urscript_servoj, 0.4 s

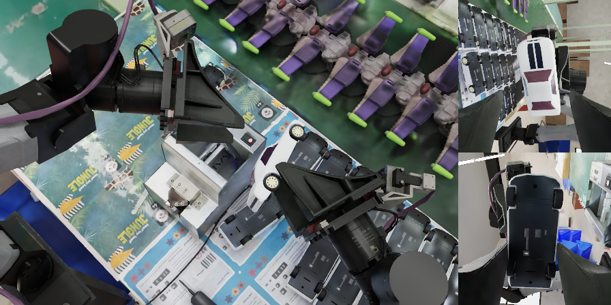R joints 33 107 59 53 -39 97, 337 71 248, 31 95 7, -4 9 -100, 52. L joints 0 71 45 11 47 -68, 337 167 262, 66 -73 -17, -3 -25 97, 73. Camera 150 -3 758, 29 27 -92, 68 -74 0
servoj([0.5819, 1.8719, 1.0345, 0.9314, -0.6740, 1.6903]) # right
rq_move(101) # right
servoj([0.0076, 1.2312, 0.7905, 0.1903, 0.8263, -1.1915]) # left
rq_move(40) # left

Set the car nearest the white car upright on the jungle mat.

servoj([0.5739, 1.8728, 1.0261, 0.9318, -0.6867, 1.6932]) # right
rq_move(147) # right
servoj([-0.0813, 1.2906, 0.6991, 0.4494, 0.7195, -1.4490]) # left
rq_move(38) # left
